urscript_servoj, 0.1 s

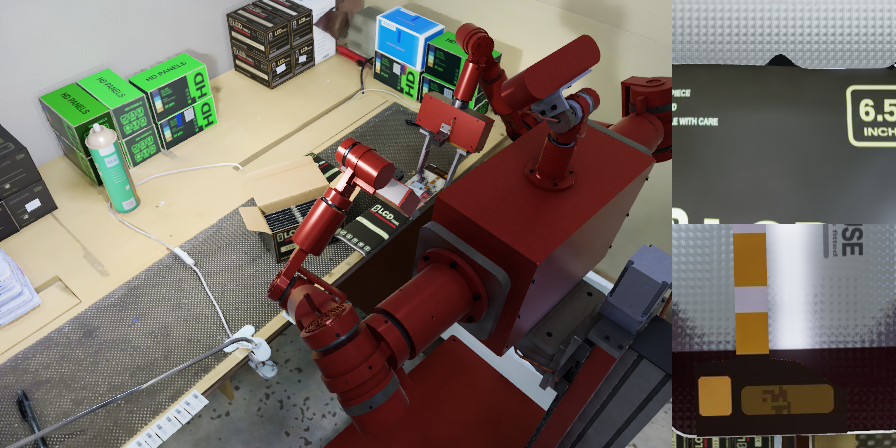R joints 157 -78 -109 -91 69 134 -38, 342 -202 110, -3 33 -94, 100 7 -1, 73. L joints -130 -108 154 -103 -37 96 -3, 330 -66 104, 5 -56 -83, -100 -8 -1, 85. Camera -249 627 977, 52 -45 -72, -66 -75 0
servoj([2.7373, -1.3593, -1.9068, -1.5819, 1.2030, 2.3463, -0.6605]) # right
rq_move(57) # right
servoj([-2.2762, -1.8779, 2.6883, -1.8024, -0.6378, 1.6770, -0.0452]) # left
rq_move(25) # left

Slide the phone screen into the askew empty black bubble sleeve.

servoj([2.7284, -1.3483, -1.8959, -1.5869, 1.2129, 2.3383, -0.6659]) # right
rq_move(169) # right
servoj([-2.2755, -1.8807, 2.6825, -1.8070, -0.6354, 1.6670, -0.0499]) # left
rq_move(136) # left
